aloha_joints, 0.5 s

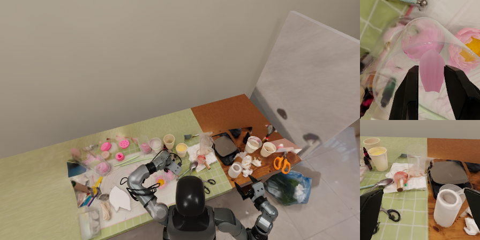R joints 10 -40 -90 -42 53 72 69, 176 -268 236, 87 42 -24, 43 -90 -2, 82. L joints -122 69 -105 -13 -24 19 -75, 268 136 109, -2 -2 -100, -85 53 1, 26. Camera -110 37 1085, 62 3 -78, 4 -100 -1
[-2.123, 1.203, -1.841, -0.224, -0.421, 0.328, -1.305, 0.31, 0.169, -0.702, -1.578, -0.739, 0.917, 1.264, 1.201, 1.00]

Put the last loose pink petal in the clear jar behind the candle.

[-2.110, 1.139, -1.936, -0.213, -0.425, 0.342, -1.185, 0.23, 0.169, -0.702, -1.578, -0.739, 0.917, 1.264, 1.201, 1.00]
